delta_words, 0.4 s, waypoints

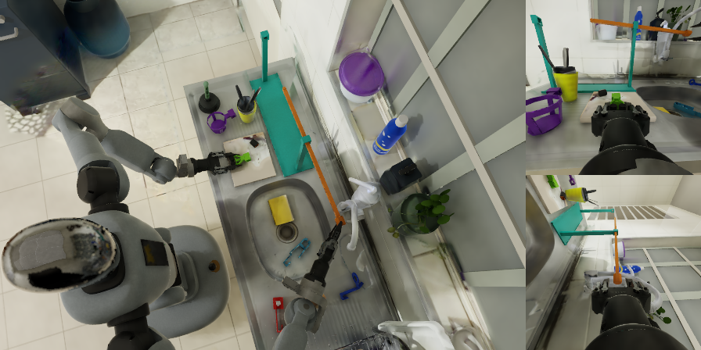R 231 1146 179, 42 -3 90, 1 -100 -4, 49. L -103 1411 486, 95 22 22, 23 -3 -97, 44. Camera 1444, 0 96 29, 100 0 0

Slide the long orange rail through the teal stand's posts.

R right 5 up 1 away 8 close 41 L left 1 down 2 away 2 tipaway 1 close 44
